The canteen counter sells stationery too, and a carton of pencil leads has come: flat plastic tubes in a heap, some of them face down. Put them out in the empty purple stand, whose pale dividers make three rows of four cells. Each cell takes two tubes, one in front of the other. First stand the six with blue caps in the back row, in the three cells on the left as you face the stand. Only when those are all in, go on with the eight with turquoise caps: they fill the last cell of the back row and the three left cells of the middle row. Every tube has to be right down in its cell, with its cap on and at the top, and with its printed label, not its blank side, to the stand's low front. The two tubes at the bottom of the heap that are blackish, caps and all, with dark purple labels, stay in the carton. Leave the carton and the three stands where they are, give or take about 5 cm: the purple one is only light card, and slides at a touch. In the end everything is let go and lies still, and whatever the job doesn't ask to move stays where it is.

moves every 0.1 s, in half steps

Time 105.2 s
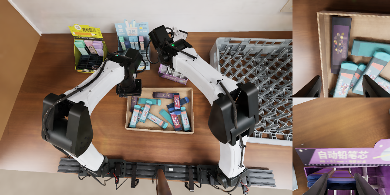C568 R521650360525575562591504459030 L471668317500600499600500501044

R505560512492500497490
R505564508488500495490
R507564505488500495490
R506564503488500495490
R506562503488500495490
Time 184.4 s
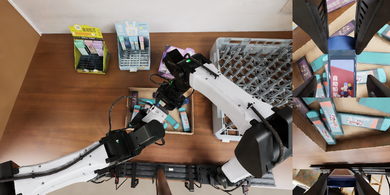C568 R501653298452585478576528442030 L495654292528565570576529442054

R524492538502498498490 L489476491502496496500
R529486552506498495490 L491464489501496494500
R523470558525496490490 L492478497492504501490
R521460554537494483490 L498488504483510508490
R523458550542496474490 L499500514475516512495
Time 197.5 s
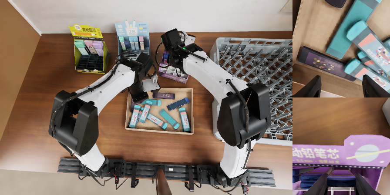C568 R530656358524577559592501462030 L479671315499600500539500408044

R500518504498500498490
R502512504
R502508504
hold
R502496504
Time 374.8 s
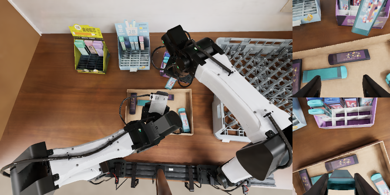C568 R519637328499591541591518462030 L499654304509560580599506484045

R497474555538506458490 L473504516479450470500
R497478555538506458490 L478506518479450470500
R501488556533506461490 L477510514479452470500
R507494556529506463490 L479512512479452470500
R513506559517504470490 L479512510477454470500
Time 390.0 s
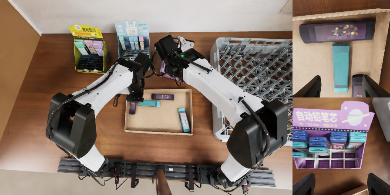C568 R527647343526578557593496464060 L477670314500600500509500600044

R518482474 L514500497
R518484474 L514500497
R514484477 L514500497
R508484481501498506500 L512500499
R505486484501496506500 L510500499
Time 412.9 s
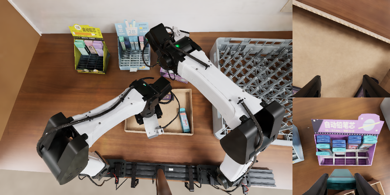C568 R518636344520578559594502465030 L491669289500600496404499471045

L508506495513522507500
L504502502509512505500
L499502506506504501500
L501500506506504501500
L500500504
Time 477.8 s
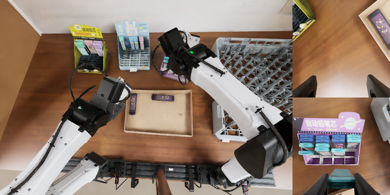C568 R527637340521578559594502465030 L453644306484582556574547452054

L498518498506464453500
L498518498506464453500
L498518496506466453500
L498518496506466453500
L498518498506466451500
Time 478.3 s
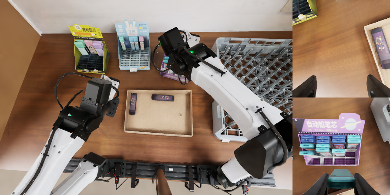C568 R527636340521578559594502465030 L450644306492579560593528475054

L500516498506466451500
L500518498506468451500
L500518498506468451500
L506516497501480464500
L510516495498490476500
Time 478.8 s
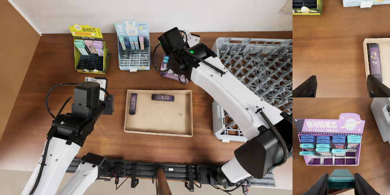C568 R527636340521578559594502465030 L447644307498576565600507495054

L514516497497496484500
L510516497497498488500
L508514497497500492500
L508514497495500492500
L506510497497500494500
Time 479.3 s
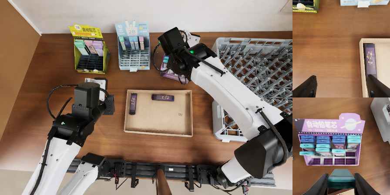C568 R527636340521578559594502465030 L448645307501577564600502496054

L504508498
L502506498
hold
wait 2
R503510512
R504520522
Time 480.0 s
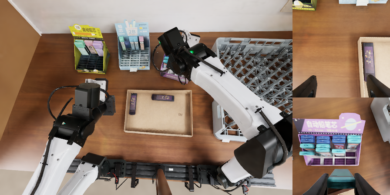C568 R527637341521578559593502464030 L449646306502577564600501497054

R507532535
R509538537498500500490
R511536535
R506524524
R504518520498496502490
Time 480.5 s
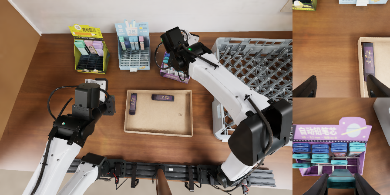C568 R529644347521578558593502463030 L449646306502577564600501497054

R502512520
R504512520
R504514518
R504512518
R504512518
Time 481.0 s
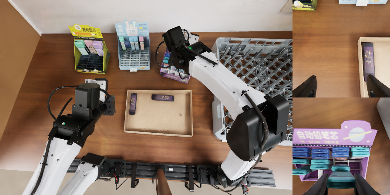C568 R529646350520579558593503464030 L449646306502577564600501497054

R504512518
R503508514
R501504508
R501500506
R501498506
R501498506
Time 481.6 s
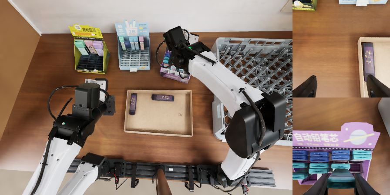C568 R530648352520579558593503464030 L449646306502577564600501497054

R501498506
R500500504
hold
hold
hold
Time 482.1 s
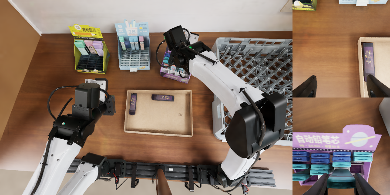C568 R530648352519579558593503465030 L449646306502577564600501497054

hold
R500508500
R500512500498502500490
R502516498
R502516498
R502510498
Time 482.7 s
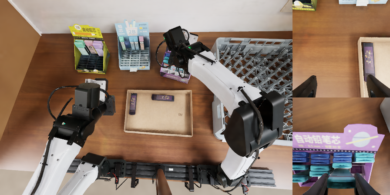C568 R529649353519579558593503465030 L449646306502577564600501497054

R502506496
R502506496
R502506496
R502506496
R502506496
R502506496
R502506496
R502506496
R502506496
R502506496
R502506496
R502504498
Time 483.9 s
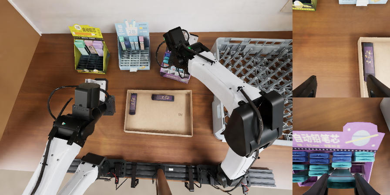C568 R529650352519579558593503464030 L449646306502577564600501497054

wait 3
R502500500498498498490
R502500500498496496490
R500506500498496496490
R500512500495496494490
R500512500496496496490
R500516500496498496490
R500516500496498496490
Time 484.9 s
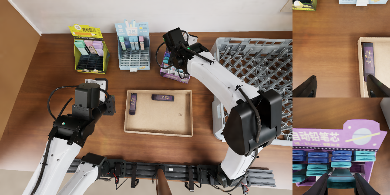C568 R529651352520580557594502465030 L449646306502577564600501497054

R502516500496498496490
R502512500
R502506500
hold
R502504500
hold
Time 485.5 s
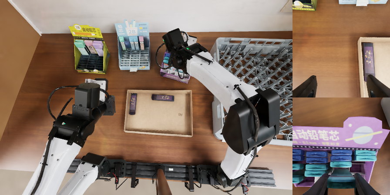C568 R529653352520580556594501465030 L449646306502577564600501497054

R500504500
hold
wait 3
R500504500
R500508500498500498490
R500512500
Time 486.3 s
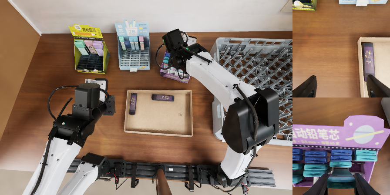C568 R529654352520581555594500465030 L449646306502577564600501497054

R500514500496500498490
R500514502
R500516504
R501518506
R501518508
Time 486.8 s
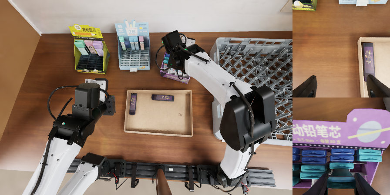C568 R529657353521582554594498466030 L449646306502577564600501497054

R501512508
R503506506
R502500504
R502498504
R502500504
R502500504
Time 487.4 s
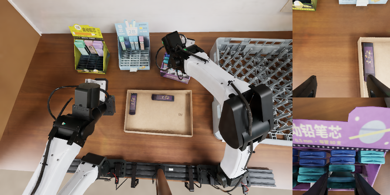C568 R529658353521582553594498466030 L449646306502577564600501497054

hold
hold
hold
hold
hold
hold
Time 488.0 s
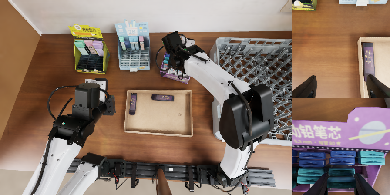C568 R530658353521582554594498466030 L449646306502577564600501497054

R500498500500500498514
R500498500500500498514
R500498500500500498510
hold
hold
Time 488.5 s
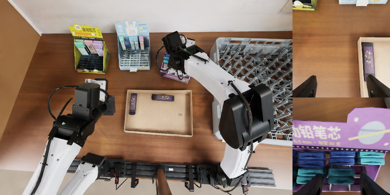C568 R530658354521582554594498465043 L449646306502577564600501497054

hold
hold
hold
R491482493
R487466485502498502500
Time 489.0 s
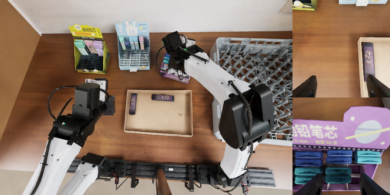C568 R531658353523582552594496465043 L449646306502577564600501497054

R486454475
R481442464507502505500
R475434450507502505518
R474426452511502509518
R478428454513502509508
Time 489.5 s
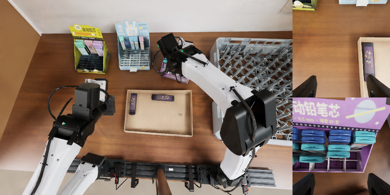C568 R527653346524583551594493467060 L449646306502577564600501497054

R484440457511504507500
R491456467509504505500
R491464471509504505500
R493466472507504505500
R493462470507502505500
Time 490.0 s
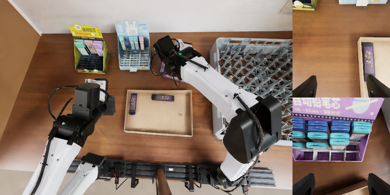C568 R525650341524583551594493466061 L449646306502577564600501497054

R493458472509502507500
R493458472509502507500
R493460472507502507500
R494464474507502507500
R494468480509502507500
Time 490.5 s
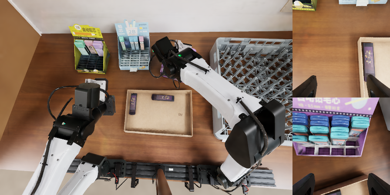C568 R524648338524583551594494466061 L449646306502577564600501497054

R497470484509502507500
R499470486507502505500
R499470488507502505500
R497470488509502505500
R495470490509502507500
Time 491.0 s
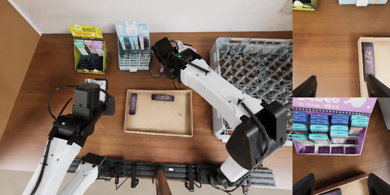C568 R524647337524582551594494466061 L449646306502577564600501497054

R497474492507500505500
R500484496
hold
R500504498
R500504498
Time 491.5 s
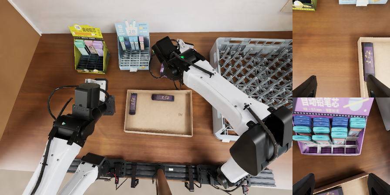C568 R524644336522582553594497465061 L449646306502577564600501497054

hold
hold
hold
hold
hold
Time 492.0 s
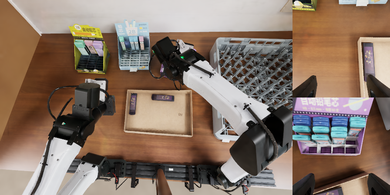C568 R524645336522582553594497465061 L449646306502577564600501497054

hold
hold
hold
hold
hold
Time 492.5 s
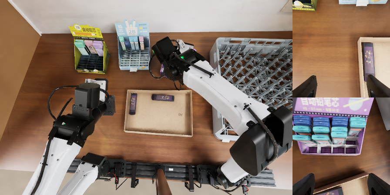C568 R524644336522582553594497465061 L449646306502577564600501497054

hold
hold
hold
hold
hold
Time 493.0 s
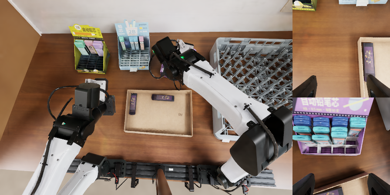C568 R524644336522582553594497465061 L449646306502577564600501497054

done
